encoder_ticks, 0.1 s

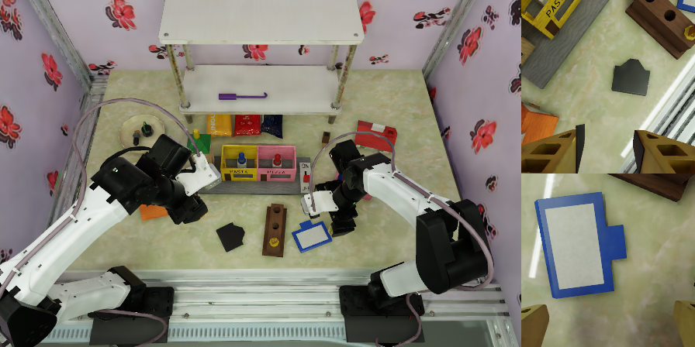R joints 19 82 48 -52 -16 -86, 209 -183 65, -4 29 -96, 96 27 4, 81. L joints -39 64 64 -66 7 15, 180 136 206, 24 -34 -91, -81 -58 0, 34. Camera -166 -4 952, 49 -1 -87, -1 -100 0
2268,2986,2594,1461,1861,1074,81,1604,2775,2780,1294,2133,2223,34

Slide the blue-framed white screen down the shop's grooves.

2257,2974,2581,1406,1820,999,81,1604,2775,2780,1294,2133,2223,34
